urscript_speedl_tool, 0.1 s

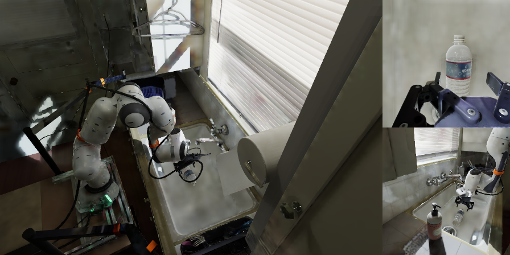R -23 1166 806, 20 98 -5, -87 16 -46, 85. Camera 1091, 0 70 72, 100 0 0

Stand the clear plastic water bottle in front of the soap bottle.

speedl(in_tool([0.000, 0.001, 0.028, 0.00, 0.00, 0.00]), a=5)
rq_move(9)
